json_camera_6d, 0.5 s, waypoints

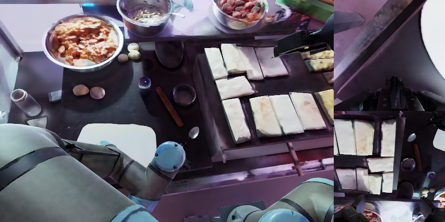R 287 -136 481, -15 0 99, -98 12 -15, 88. L 40 179 831, 10 21 97, -80 -56 20, 13. Camera 1056, 8 -45 -89
{"right": {"position": [0.287, -0.136, 0.481], "rotation": [0.119, 0.993, 0.021, -0.981, 0.121, -0.151], "gripper": 0.088}, "left": {"position": [0.040, 0.179, 0.831], "rotation": [-0.590, 0.800, -0.108, -0.801, -0.563, 0.203], "gripper": 0.013}}

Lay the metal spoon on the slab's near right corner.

{"right": {"position": [0.287, -0.136, 0.481], "rotation": [0.119, 0.993, 0.021, -0.981, 0.121, -0.151], "gripper": 0.088}, "left": {"position": [0.037, 0.194, 0.860], "rotation": [-0.590, 0.800, -0.110, -0.801, -0.563, 0.203], "gripper": 0.000}}
